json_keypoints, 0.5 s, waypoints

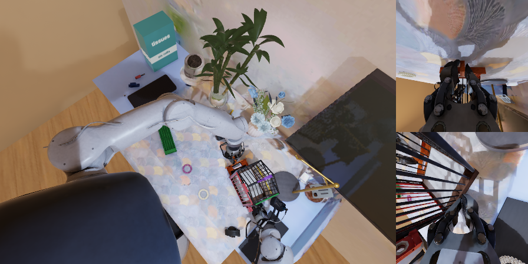R 491 -109 17, 24 67 -70, 50 -71 -50, 0. L 500 128 20, -2 -36 -93, 100 -1 -2, 11. Camera 230 -11 1020, 15 33 -93, 91 -41 0
{"right": {"points": [461.5, -189.5, 101.5, 485.7, -102.3, 22.0, 495.6, -116.5, 12.0]}, "left": {"points": [503.1, 171.3, 131.7, 515.6, 128.2, 19.4, 485.1, 128.6, 20.0]}}

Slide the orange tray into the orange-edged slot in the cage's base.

{"right": {"points": [461.5, -189.4, 101.5, 485.6, -102.3, 21.9, 495.6, -116.5, 11.9]}, "left": {"points": [503.0, 148.3, 132.8, 510.3, 104.7, 20.8, 490.3, 104.9, 21.1]}}
